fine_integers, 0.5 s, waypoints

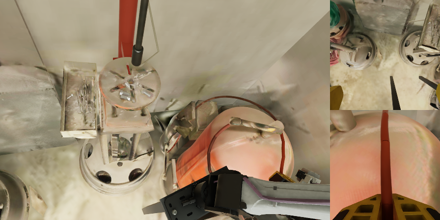R -58 -520 -43, 69 -53 -49, -66 -74 -13, 9. L 280 278 316, 47 2 -88, 2 -100 -1, 94. Camera 48 -12 567, 33 -36 -87, -42 -88 21
-5814,-51988,-4254,23105,-9859,14320,852,28010,27844,31619,-30378,-284,-7546,9440

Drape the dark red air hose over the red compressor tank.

-5101,-50442,-5500,23819,-10129,14119,0,28004,27829,31620,-30384,-281,-7546,9440
